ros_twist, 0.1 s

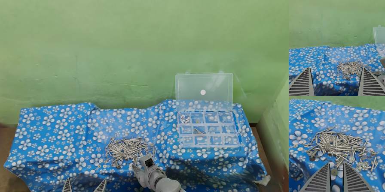R 499 91 37, 64 40 -65, 52 -85 -1, 31. L 329 259 260, 92 0 -40, -1 -100 -2, 119. Camera -11 41 1098, 66 1 -75, 0 -100 -2

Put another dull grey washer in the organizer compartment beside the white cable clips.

right_twist: {linear: {x: 0.006, y: 0.013, z: -0.022}, angular: {x: 0.00, y: 0.00, z: 0.00}}
right_gripper: {position: 0.031}
left_twist: {linear: {x: 0.000, y: 0.000, z: 0.000}, angular: {x: 0.00, y: 0.00, z: 0.00}}
left_gripper: {position: 0.119}
